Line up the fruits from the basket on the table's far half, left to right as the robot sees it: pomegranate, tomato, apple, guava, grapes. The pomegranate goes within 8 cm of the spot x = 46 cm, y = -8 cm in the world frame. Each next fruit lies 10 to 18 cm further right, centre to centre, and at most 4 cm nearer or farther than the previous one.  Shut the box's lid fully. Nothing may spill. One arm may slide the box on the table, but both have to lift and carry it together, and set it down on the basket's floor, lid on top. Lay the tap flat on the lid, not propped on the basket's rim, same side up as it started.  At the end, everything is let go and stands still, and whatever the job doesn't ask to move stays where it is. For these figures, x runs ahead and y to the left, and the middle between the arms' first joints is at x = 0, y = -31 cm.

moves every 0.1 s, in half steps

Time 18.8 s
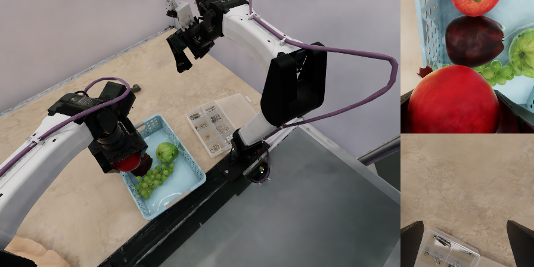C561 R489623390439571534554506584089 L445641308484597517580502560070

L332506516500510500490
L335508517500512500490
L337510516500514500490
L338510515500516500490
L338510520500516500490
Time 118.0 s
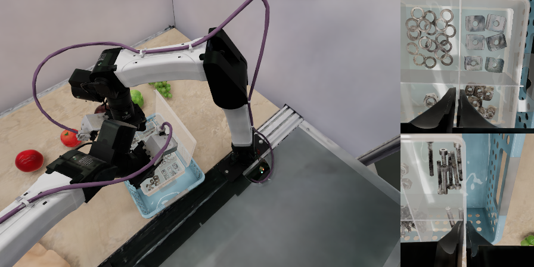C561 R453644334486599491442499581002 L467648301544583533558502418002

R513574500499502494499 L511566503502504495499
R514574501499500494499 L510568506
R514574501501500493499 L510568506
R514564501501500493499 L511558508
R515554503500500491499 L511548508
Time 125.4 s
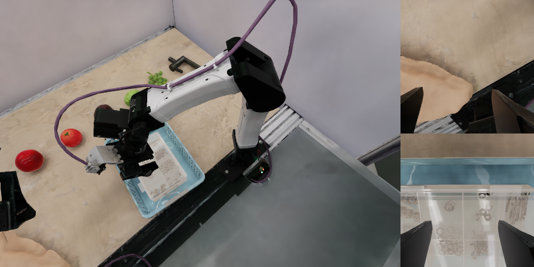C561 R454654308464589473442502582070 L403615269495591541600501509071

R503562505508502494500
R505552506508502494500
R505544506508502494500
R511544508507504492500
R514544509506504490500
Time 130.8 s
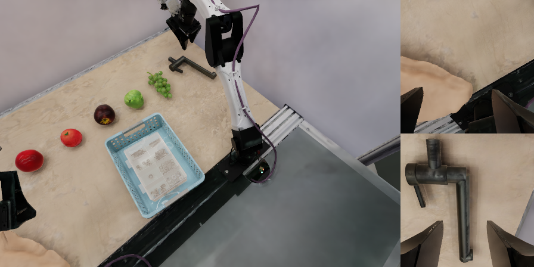C561 R487646440471593522561500579046 L403615269496591541600501509071

R515496499
R513496500
R513494502
R506494503
R502494504
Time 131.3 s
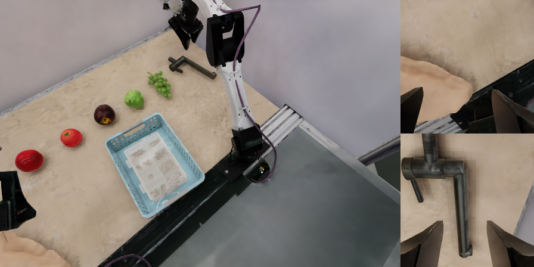C561 R489645440472593522563501578046 L403615269496591541600501509071

R496498502
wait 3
R496508500
R495516498
R491542496500496500500
R488564490500492500500
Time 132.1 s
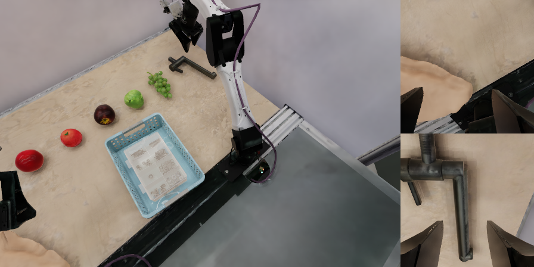C561 R489651439473595519563503578046 L403615269496591541600501509071

R487570493505492502500
R484556504512492505500
R480534517520492508500
R476524524523492510500
R479518520521492509500
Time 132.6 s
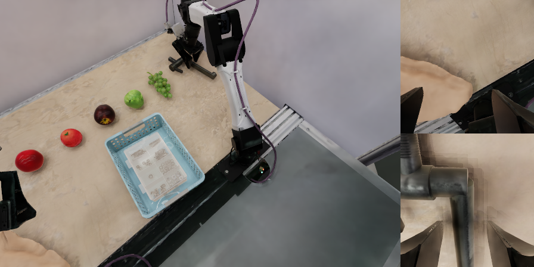C561 R490669437475596515563505578046 L403615269496591541600501509071

R479514516518492509500
R479502516515492508500
R482502509512492505500
R485502501508492503500
R486502496505492502500
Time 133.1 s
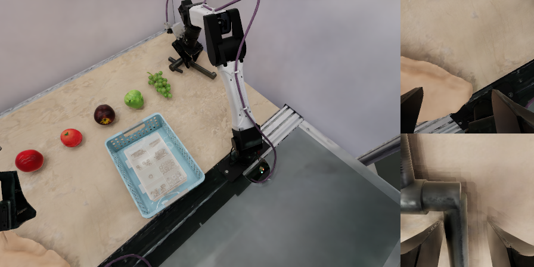C561 R489670440472594521563501578046 L403615269496591541600501509071

R489502492504492503500
R489502492504492503500
R489502492503492501500
R489502492501492502500
R489502492501494502500
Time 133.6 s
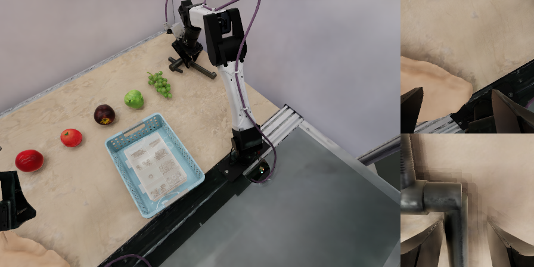C561 R489670440472593522561500579046 L403615269496591541600501509071

R492502493
R494502492
R495502494
R496502493
R497502495
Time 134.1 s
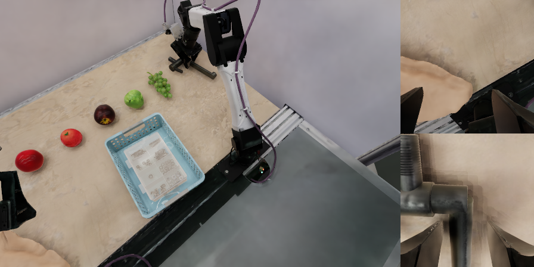C561 R488670439471593523560499580046 L403615269496591541600501509071

R500502496
R503502496
R503502496
R503502496
R503502496
R503502496
R503502496
R503502496
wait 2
R503502496497500499460
R503502496497500499460
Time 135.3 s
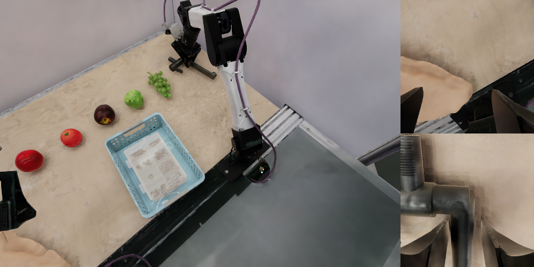C561 R488670439470593523559499580033 L403615269496591541600501509071

R501502497497502499467
R502502499497502499479
R503502501497502499479
R503502501497502499479
R503486501
R503470501
R502444504
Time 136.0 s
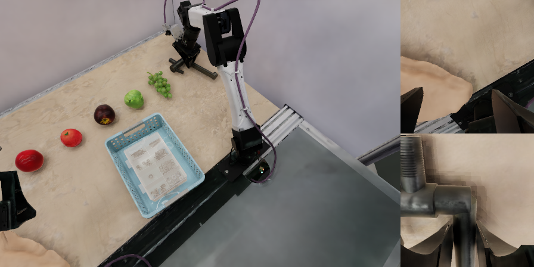C561 R488670437472594518560503580022 L403615269496591541600501509071

R499418512
R494388523511500503490
R492364531516500505490
R491362530516500505490
R494372523514500504490
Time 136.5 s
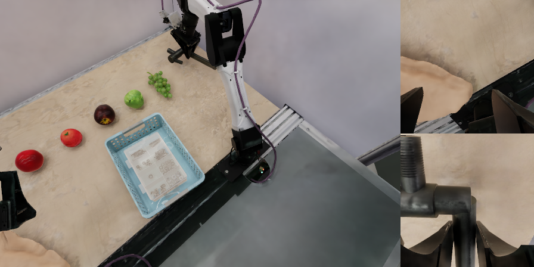C561 R488654438472594518560503580022 L403615269496591541600501509071

R499406514511500503490
R501434506507500501490
R503456505
R499462512508500503490
R495462521514500504490
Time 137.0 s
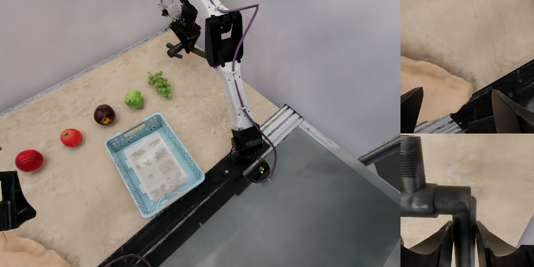C561 R488649436473595514560505580022 L403615269496591541600501509071

R495462525516500505490
R493460529519500506490
R492460531519500506490
R493462529519500506490
R493468526516500505490
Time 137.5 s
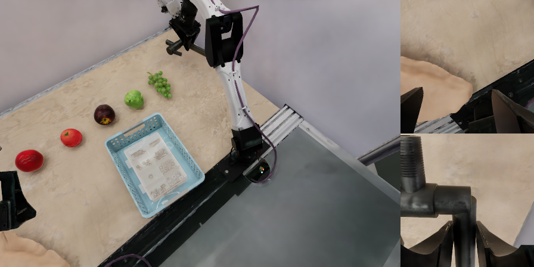C561 R488646438472594518560503580022 L403615269496591541600501509071

R497484515511500503490
R500488509505500502490
R501488506
R504488503
R503490501
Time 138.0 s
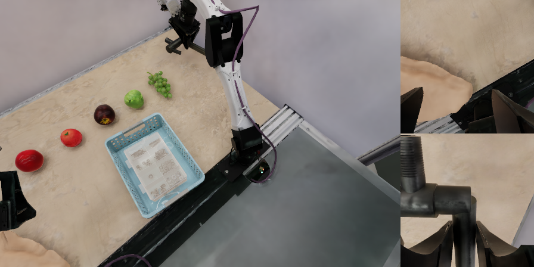C561 R487645439471594520560502580022 L403615269496591541600501509071

R502490499
R502492499
R502492499
R502492499
R501494497
R501496497
R501496497
R501496497
